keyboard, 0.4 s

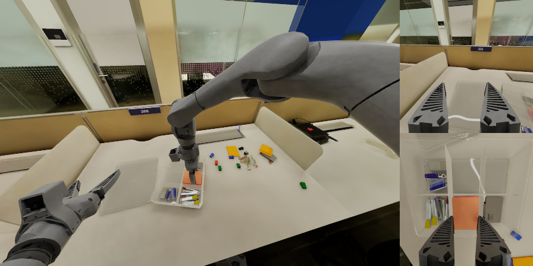R -28 574 338, 10 99 -2, 10 1 100, 72. L -385 397 228, -33 39 86, 93 0 36, 119. Base. Camera 631, 0 62 78, 100 0 0

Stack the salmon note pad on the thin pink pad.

R> f1 w1 z18
